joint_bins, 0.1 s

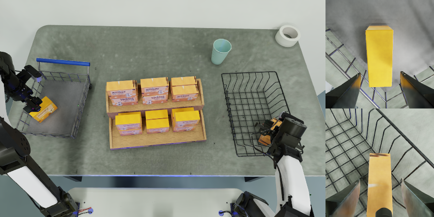R joints -26 65 32 -11 4 6, 282 -454 98, 58 -38 -72, -54 -84 1, 50. L joints 24 114 107 -81 0 63, 351 460 136, -1 0 -100, -63 -78 0, 51. Camera -10 1 883, 43 -2 -90, 0 -100 3

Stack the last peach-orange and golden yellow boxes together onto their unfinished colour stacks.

128 137 127 138 128 128 149 129 129 124 133 129 127 151
